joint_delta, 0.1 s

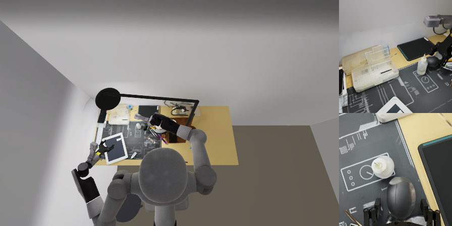R joints 65 0 -84 -63 57 57 8, 438 166 50, 15 40 -90, 93 -37 -1, 69. L joints 52 25 -58 -118 -24 24 -60, 258 436 174, 75 -31 -58, -40 -92 -2, 69. Camera 79 -25 1312, 35 -2 -94, -2 -100 1

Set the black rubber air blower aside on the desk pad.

R506472467550506468507500
